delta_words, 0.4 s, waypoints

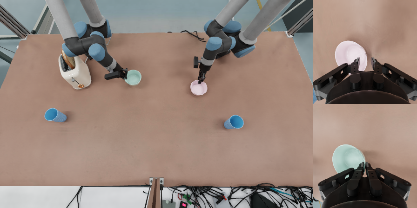R -237 838 498, 28 96 3, -96 28 -9, 6. L 302 883 500, -5 96 -28, 15 29 95, 35. Camera 942, -1 94 33, 100 2 0

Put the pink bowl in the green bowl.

R right 138 down 1 near 82 ccw 4 close 5 L down 2 tipaway 0 close 35
